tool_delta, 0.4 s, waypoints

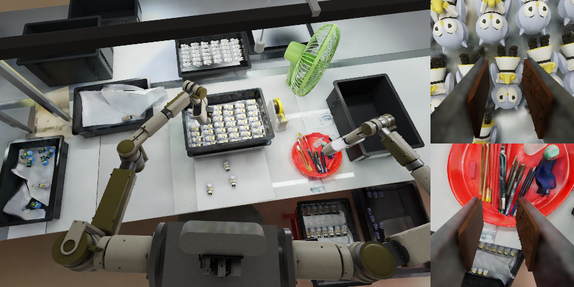R 525 1071 393, -3 100 8, 93 0 38, 27. L -59 1142 612, 25 97 -1, -3 0 -100, 27. Camera 1273, -1 93 38, 100 2 0

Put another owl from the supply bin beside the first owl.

R500501500501500500501 L498500508501500500503
